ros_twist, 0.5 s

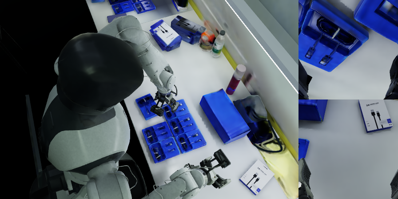R 458 -250 219, 82 10 -57, 14 -99 2, 120. L 407 212 54, 6 -7 -100, -58 81 -10, 120. Camera 56 -435 1348, 18 47 -86, 94 -35 0

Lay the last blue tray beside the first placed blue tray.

right_twist: {linear: {x: 0.000, y: 0.000, z: 0.000}, angular: {x: 0.00, y: 0.00, z: 0.00}}
right_gripper: {position: 0.120}
left_twist: {linear: {x: -0.120, y: 0.062, z: -0.001}, angular: {x: 0.08, y: 0.13, z: 1.45}}
left_gripper: {position: 0.120}
